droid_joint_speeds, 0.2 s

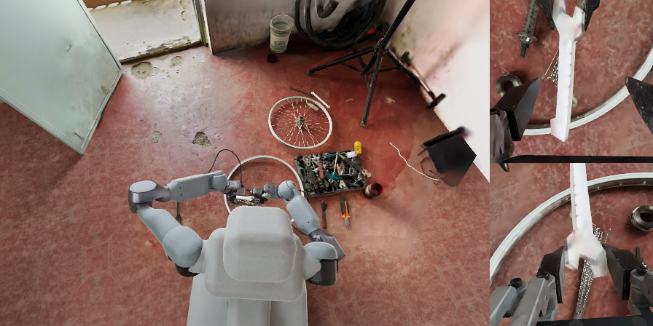R joints -53 67 -4 85 -17 -20 -63, 362 16 135, 1 64 -77, 100 -8 -5, 36. L joints 1 -42 71 -101 -28 36 33, 351 82 179, -2 -35 -94, -100 1 1, 75. Camera -21 31 1557, 40 2 -92, 6 -100 0

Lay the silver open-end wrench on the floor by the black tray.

[-0.49, -0.04, 0.65, -0.04, 0.40, 0.10, 0.34, 1.00, 0.00, -0.01, 0.00, 0.00, 0.00, 0.01, 0.00, 0.26]
